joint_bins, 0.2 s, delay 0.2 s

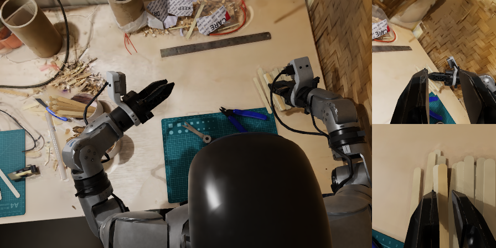R joints -29 -35 7 18 39 44 21, 353 -178 16, 61 41 -68, 30 -91 -28, 15. L joints -16 30 26 -18 -72 68 -24, 296 103 183, 61 -79 -4, -53 -45 72, 31. Camera 38 64 759, 28 0 -96, -5 -100 -2

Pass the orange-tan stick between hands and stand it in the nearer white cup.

128 128 128 128 128 127 128 19 128 128 128 128 128 128 128 95
